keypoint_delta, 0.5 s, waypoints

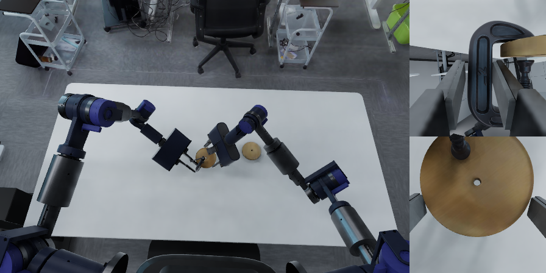R 42 1126 457, -37 93 2, -38 -17 91, 89. L -28 1122 400, 76 45 -46, 57 -13 81, 23. Camera 1236, 1 90 44, 100 -1 0

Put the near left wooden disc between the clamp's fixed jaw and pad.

R493501504484492537515507463 L501500501487502483513497520
